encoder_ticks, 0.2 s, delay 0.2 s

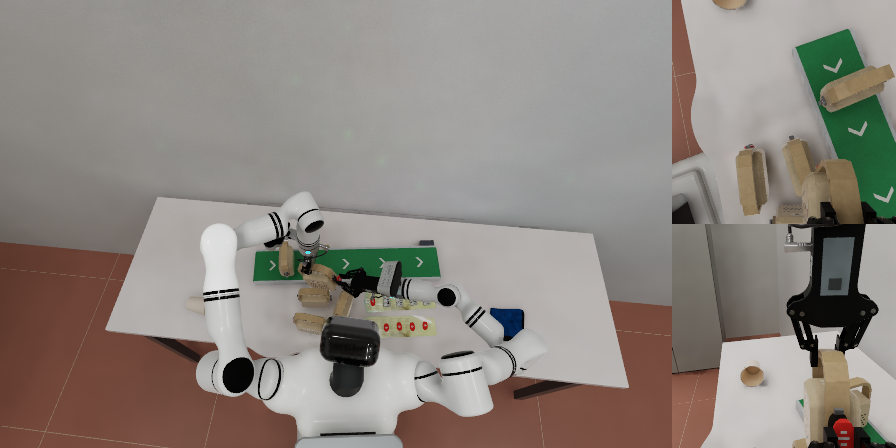R joints 18 86 -120 -107 97 37 -54, 315 12 276, 29 87 -41, 95 -32 -1, 17. L joints -99 -69 157 76 -111 -81 -134, 346 107 303, 2 7 -100, 95 -31 0, 22. Camera -120 2 1398, 49 2 -87, 1 -100 -2
2248,3021,684,829,3154,2465,1438,17,918,1265,3835,2909,787,1131,522,22

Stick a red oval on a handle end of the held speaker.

2256,3031,675,835,3140,2457,1446,10,918,1265,3835,2909,787,1131,522,0
